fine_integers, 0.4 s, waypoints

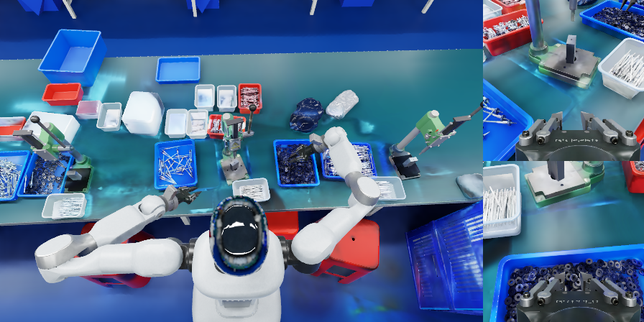R 557 -302 93, 3 60 -80, 100 -7 -1, 21. L 370 186 137, 53 -53 -67, -71 -71 0, 27. Camera -143 11 1407, 47 -3 -88, -3 -100 2
55674,-30153,9341,-19220,-17878,-6297,2131,37020,18587,13693,24137,-9927,10791,2704

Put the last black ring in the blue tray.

56097,-30416,13165,-19176,-17964,-6497,2175,37012,18581,13676,24151,-9921,10780,2810
